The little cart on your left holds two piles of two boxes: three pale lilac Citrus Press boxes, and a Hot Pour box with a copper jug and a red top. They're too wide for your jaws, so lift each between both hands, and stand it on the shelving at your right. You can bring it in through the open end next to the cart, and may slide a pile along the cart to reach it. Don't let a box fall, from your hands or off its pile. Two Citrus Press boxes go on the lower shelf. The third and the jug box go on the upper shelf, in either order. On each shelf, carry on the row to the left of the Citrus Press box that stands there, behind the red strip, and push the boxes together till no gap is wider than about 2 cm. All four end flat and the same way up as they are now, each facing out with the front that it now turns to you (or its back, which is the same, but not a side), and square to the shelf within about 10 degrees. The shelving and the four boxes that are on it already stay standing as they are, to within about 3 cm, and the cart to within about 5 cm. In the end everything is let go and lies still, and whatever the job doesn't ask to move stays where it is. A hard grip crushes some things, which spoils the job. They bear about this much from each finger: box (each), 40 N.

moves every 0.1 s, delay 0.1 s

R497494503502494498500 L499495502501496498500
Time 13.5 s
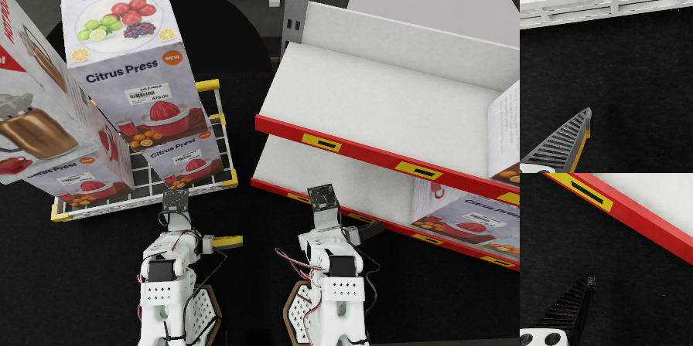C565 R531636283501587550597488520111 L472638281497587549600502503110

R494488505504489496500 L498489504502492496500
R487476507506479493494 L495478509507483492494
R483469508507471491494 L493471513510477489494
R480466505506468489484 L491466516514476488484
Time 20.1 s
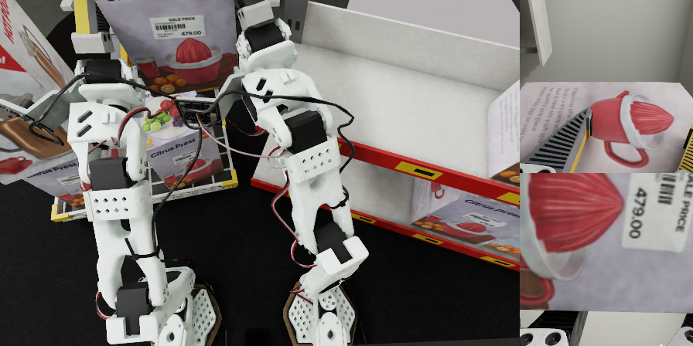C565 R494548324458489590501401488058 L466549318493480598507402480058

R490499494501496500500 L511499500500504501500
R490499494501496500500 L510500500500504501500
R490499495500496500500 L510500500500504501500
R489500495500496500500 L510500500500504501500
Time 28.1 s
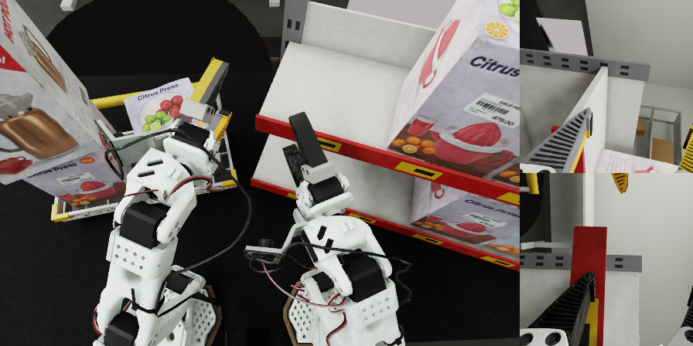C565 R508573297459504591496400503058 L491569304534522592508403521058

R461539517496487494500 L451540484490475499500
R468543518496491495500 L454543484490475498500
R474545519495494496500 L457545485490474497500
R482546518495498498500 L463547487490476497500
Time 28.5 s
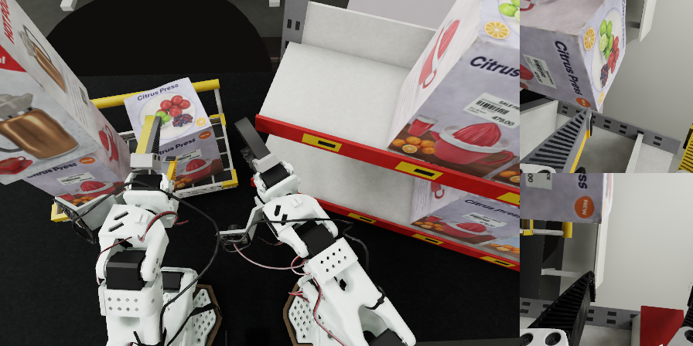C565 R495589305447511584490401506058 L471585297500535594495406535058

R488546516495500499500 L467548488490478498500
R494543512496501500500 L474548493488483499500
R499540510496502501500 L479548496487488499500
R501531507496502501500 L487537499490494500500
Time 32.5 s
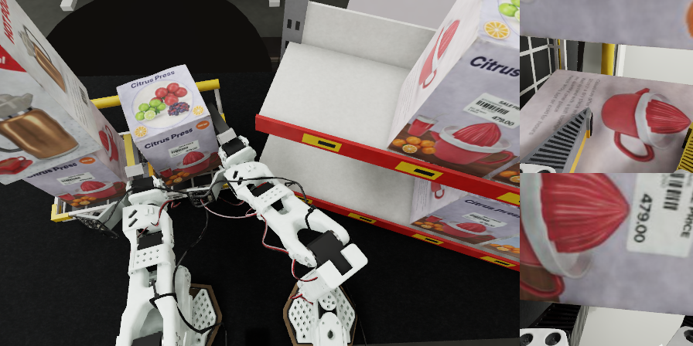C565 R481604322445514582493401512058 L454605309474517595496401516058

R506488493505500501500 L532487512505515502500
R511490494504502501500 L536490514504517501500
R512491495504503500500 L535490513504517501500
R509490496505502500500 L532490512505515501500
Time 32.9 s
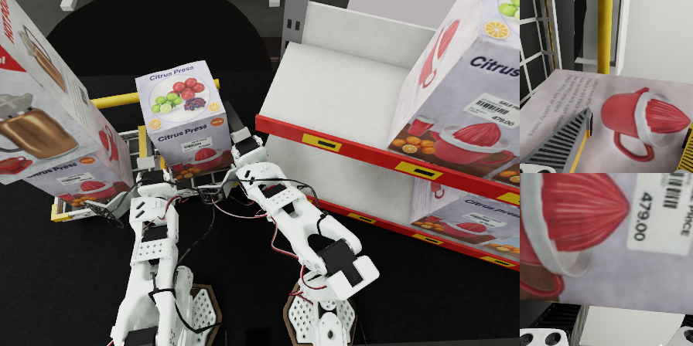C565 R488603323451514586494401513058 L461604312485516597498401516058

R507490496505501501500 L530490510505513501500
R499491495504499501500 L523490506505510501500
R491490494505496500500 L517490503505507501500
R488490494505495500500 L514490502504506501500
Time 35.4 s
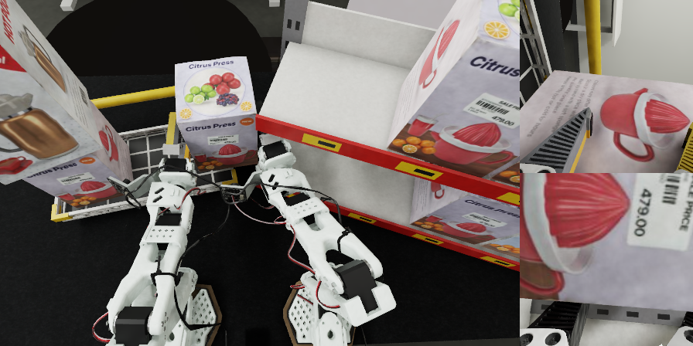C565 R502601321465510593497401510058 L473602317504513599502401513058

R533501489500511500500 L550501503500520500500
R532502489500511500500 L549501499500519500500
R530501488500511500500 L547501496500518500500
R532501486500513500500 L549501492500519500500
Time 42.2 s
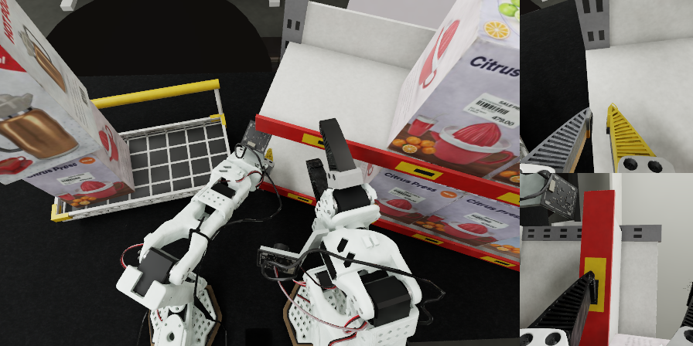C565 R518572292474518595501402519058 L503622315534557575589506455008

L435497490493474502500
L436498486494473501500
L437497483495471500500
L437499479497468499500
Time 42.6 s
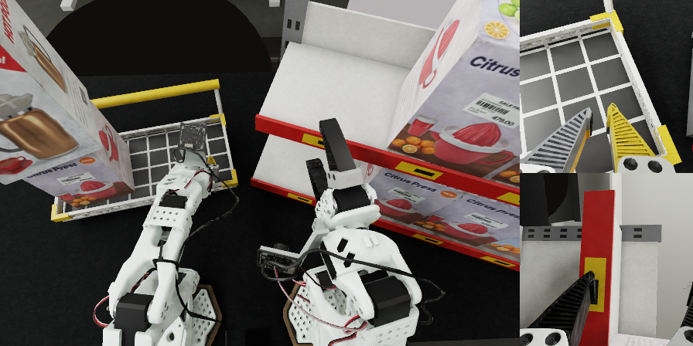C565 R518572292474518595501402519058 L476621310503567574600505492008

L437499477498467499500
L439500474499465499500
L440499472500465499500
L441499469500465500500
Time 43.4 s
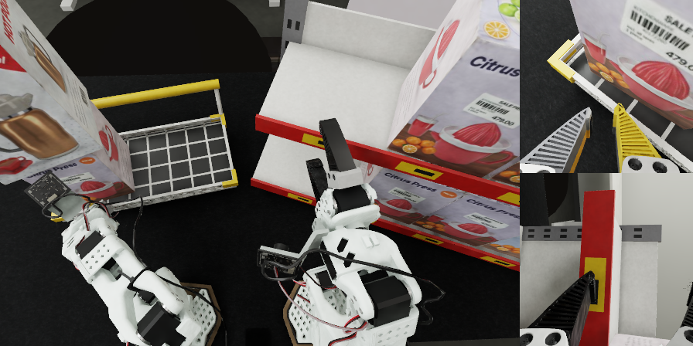C565 R518572292474518595501402519058 L427622286443571542562504578016

L437496477505477508526
L437498491506485512540
L436498503508491517533
L447500520509499520540
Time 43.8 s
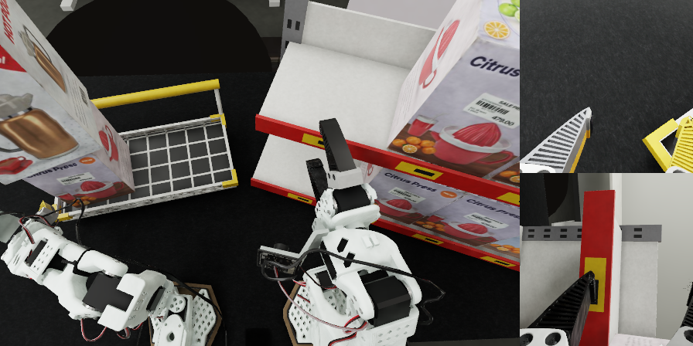C565 R518572292474518595501402519058 L401622280424559529538504592060

L456500532509504523535
L473500530506506518523
L487499526504506513509
L495497515503504508500
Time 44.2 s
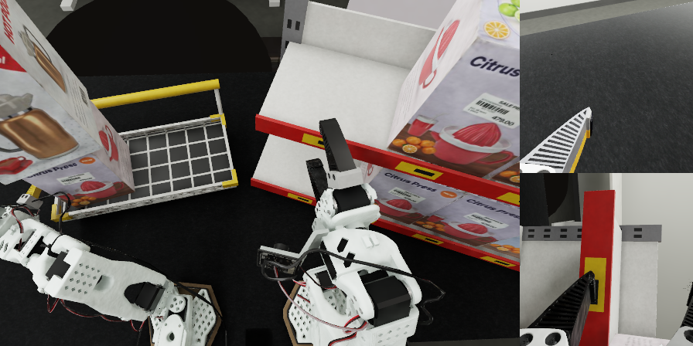C565 R518572292474518595501402519058 L385623288413535535539504592102

L500499508501502503500
L501497505
L501497505
L501497505
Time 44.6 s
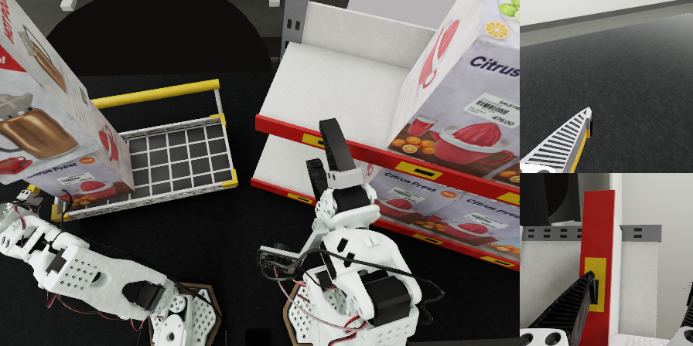C565 R518572292474518595501402519058 L384622290412531537540504592102

L501497505
L500498503
L500498502
hold
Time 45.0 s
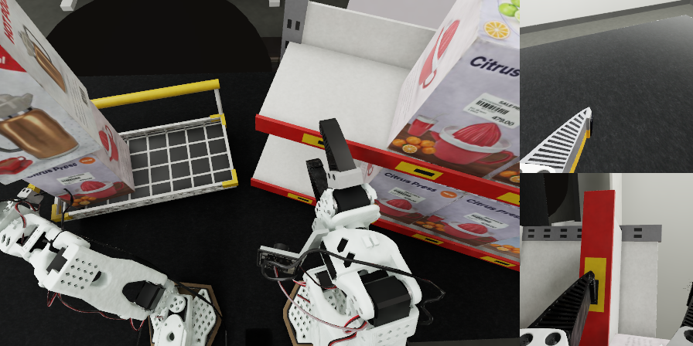C565 R518572292474518595501402519058 L384622291413530538541504591102

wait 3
L504500502500501500500
L508500504500502500500
L512501505499503499500
L514499506500504500500
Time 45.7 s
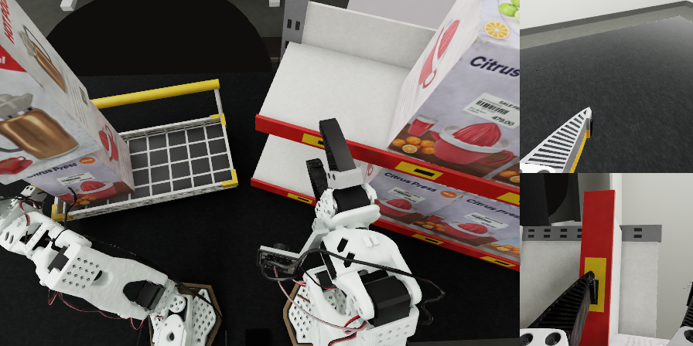C565 R518572292474518595501402519058 L386622293413529540543504590102

L513500506500503500500
L514501507499504499500
L515502509499505499500
L515502511499505499500
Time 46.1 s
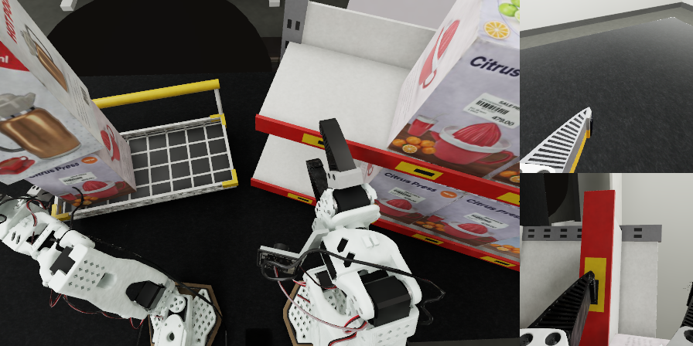C565 R518572292474518595501402519058 L389621293413528542544504589100

L516503513499506498500
L517504513499506498500
L521504514499507499500
L524505515499508498500
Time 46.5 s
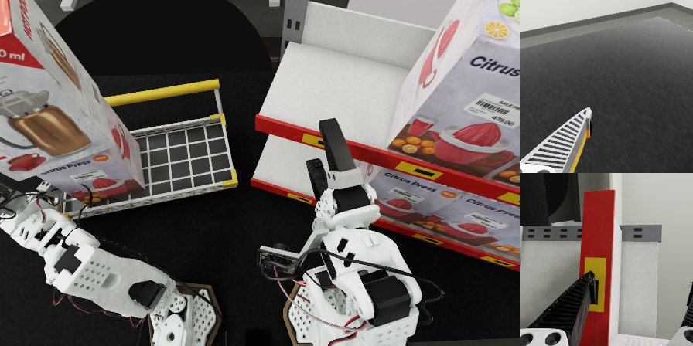C565 R518572292474518595501402519058 L393620295415527546549504587100

L528504515498509498495
L531503514498510498495
L533503513499510498493
L534503513499511499500
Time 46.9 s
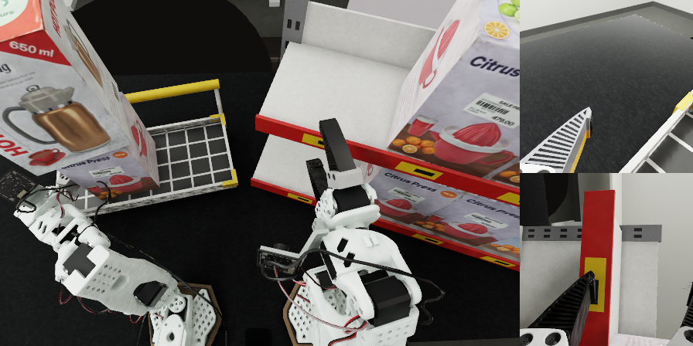C565 R518572292474518595501402519058 L402619300420527553556504582094

L535503513498511498493
L534504512498511498495
L532503510498511499492
L532503509498511498495
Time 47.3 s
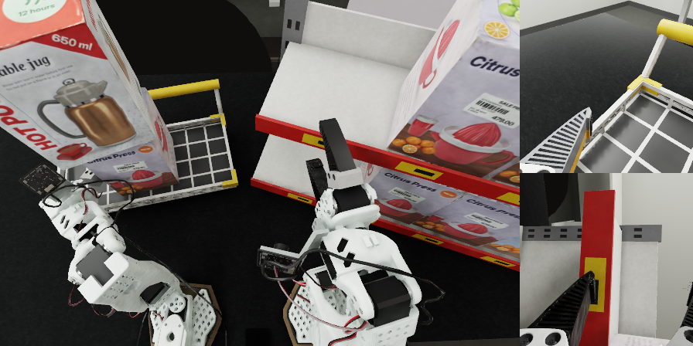C565 R518572292474518595501402519058 L413619304427527563566504575084

L532503508498511498490
L531503507498511499493
L528503507498510499491
L525504505498509499495
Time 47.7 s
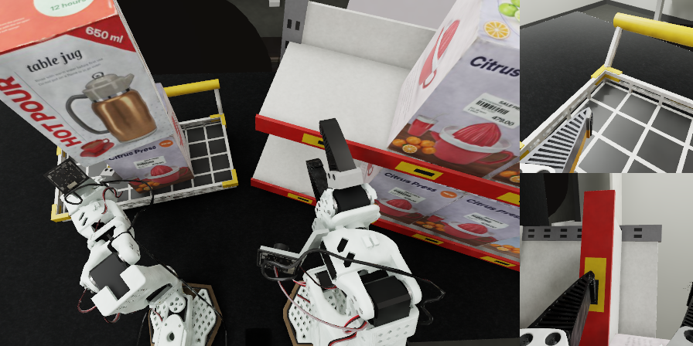C565 R518572292474518595501402519058 L423618306435527571574504567071

L515504503498505499500
L505504500
L493505494498496499507
L483504490499492499507
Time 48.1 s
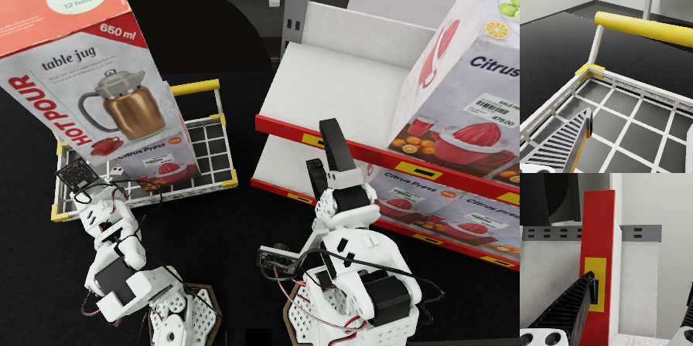C565 R518572292474518595501402519058 L426618307438527574577504563067

L487504492499494499506
L493501496499497500500
L497500498
L497501498
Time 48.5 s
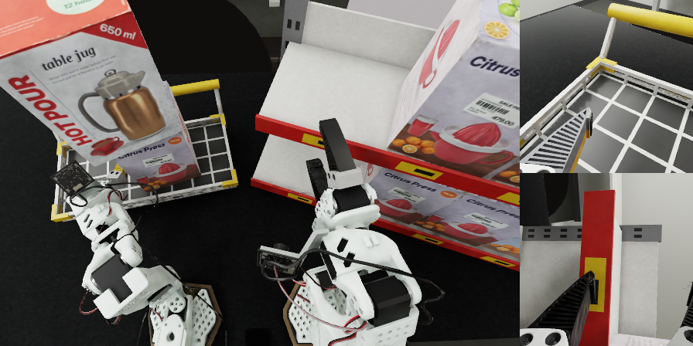C565 R518572292474518595501402519058 L424620306436529571575504566073

L498501498
L498501498
L498500498
hold
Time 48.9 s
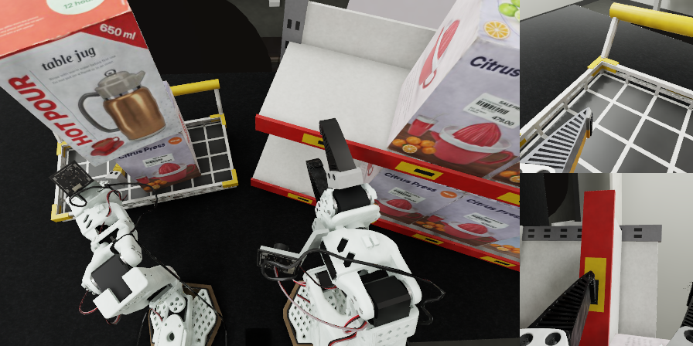C565 R518572292474518595501402519058 L424620305435530570574504567073

hold
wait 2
R496498502501497500500 L498496498504497495500
R491496505502495499500 L496492496508494491500
R483492508504491500500 L493482493516489484500
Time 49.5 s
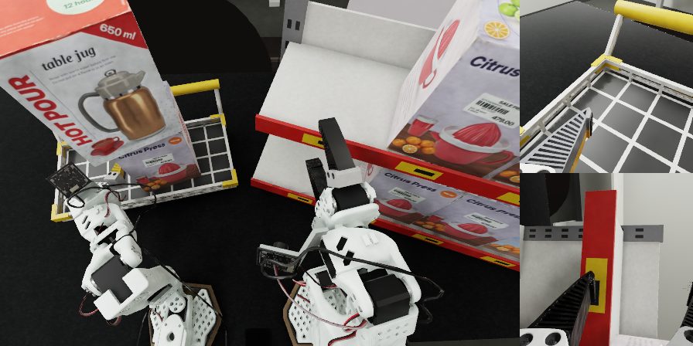C565 R517572293473519594501402520058 L423620304434531569573500569073

R476489510506488500500 L492476491521486479500
R473489510507487500509 L493471490524485479500
R471489510507487500509 L495470488524486479500
R470490510507487500511 L500466489526487479500
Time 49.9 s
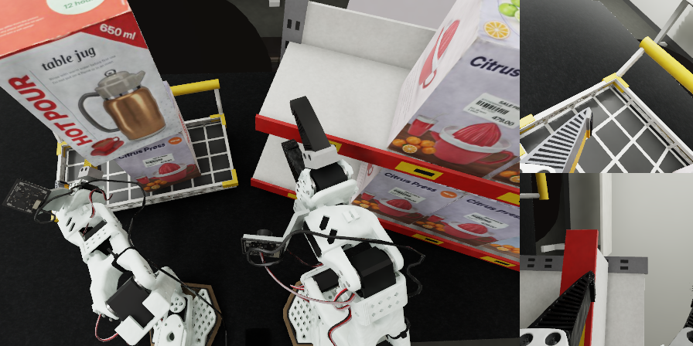C565 R509568297460512591499401512063 L420610301431532565552460575073

R468491511507488500507 L504463490528489481500
R467495513506489500509 L511459491530492483500
R467498515506490500506 L516457492532495483500
R467503518506492500500 L522456492532498484500
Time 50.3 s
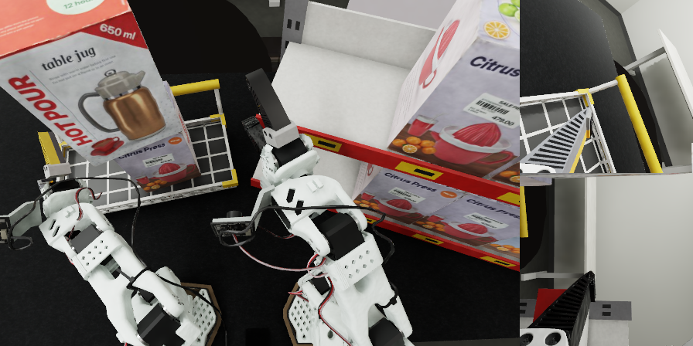C565 R496565302447503585499400503074 L422595296428525565524421557073

R467505519506493500500 L527456493532502485500
R469508518506494500500 L531456492532506487500
R471508517507495500500 L534459492530509489500
R479507512505497500500 L527471494522509492500
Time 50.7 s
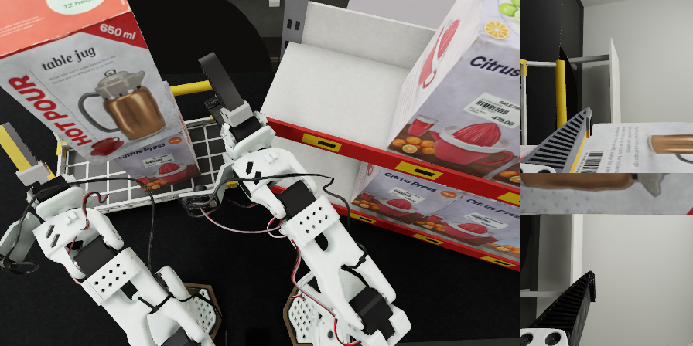C565 R484568311440496580500400495076 L433577293433508574505401515073

R486504507504498501500 L518481496515507495500
R493500502503498501500 L509493499507504496500
R496499500 L505497500502502498500
R497498498 L502499501
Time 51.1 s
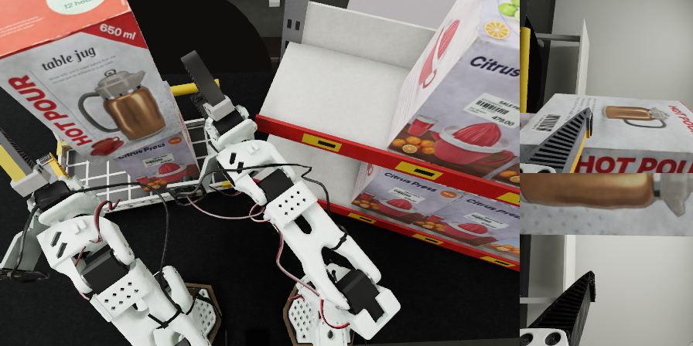C565 R480570314439493579500400491076 L438571291438499579500400498073

R497498498 L502500501
R497498498 L502500501
R498498498 L502500501
R498499499
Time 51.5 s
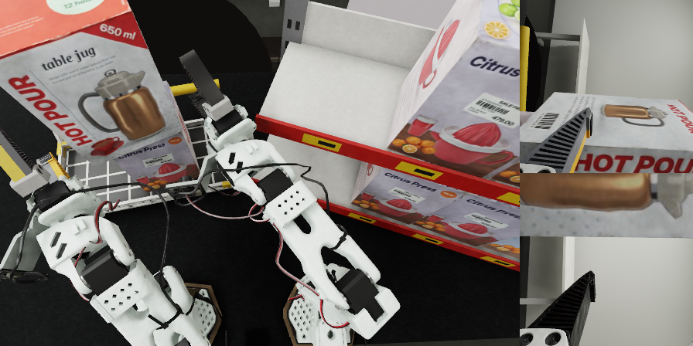C565 R480569314439492579500400491076 L439570291439499579500400498073

hold
hold
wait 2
R496497502 L495499503500499501500
R492494505499499499500 L490500507500498501500
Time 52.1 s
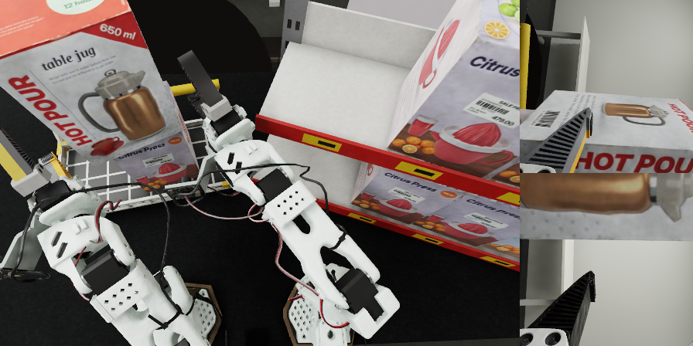C565 R479569314438492578501401490076 L439571291439499579499400498073

R485494514 L487500521500501501500
R479495522498499498500 L485499532501504502500
R482505521499500499500 L490500526501503501500
R487512516 L496500515501502501500
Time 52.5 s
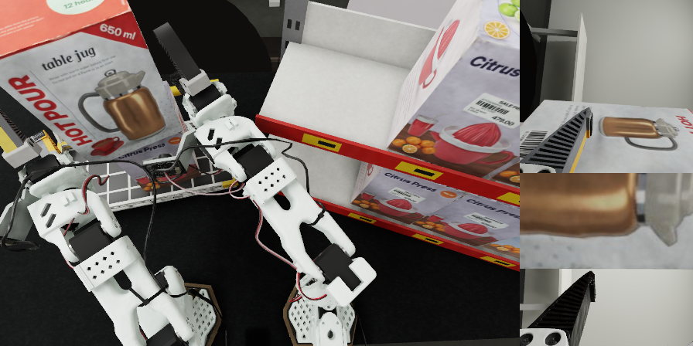C565 R473566320437492577500400490076 L434571300441498581500400497073

R489510507500499500500 L505498508501504502500
R489503499500497501500 L511500507499505502500
R484500491500494502500 L519499507499509503500
R479501488499493502500 L526500510498512504500
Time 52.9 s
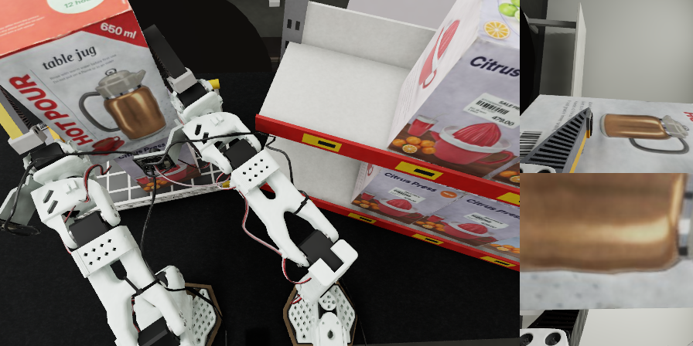C565 R469569322436492576501401490076 L435571303445497583500400496073

R480500488498493501500 L525499509499511504500
R480501485498492501500 L522499508500510503500
R481498483500492501500 L517496506501508503500
R482496483501493501500 L515493506501507503500
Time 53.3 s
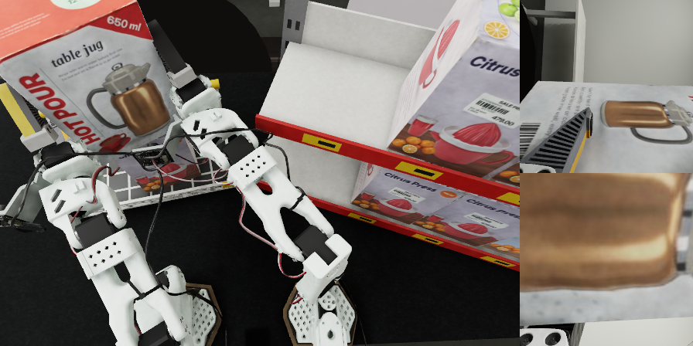C565 R468569324437491577503400491076 L438570304449496586502400497073

R482490483503493502500 L514487506503507504500
R483482483505493503500 L514481505505507505500
R484477482505493504500 L515475505506507505500
R486473481505493504500 L517470504507508506500
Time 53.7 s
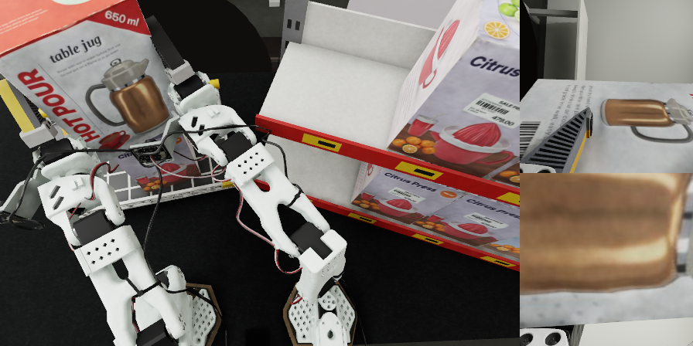C565 R468568325437491577503400491076 L438570305449498586502400498073

R495468482506495504500 L525464506508511506500
R503465484506498504500 L532462509507514506500
R511466487505500502500 L538464512506518506500
R516467487505502502500 L541465512506519506500
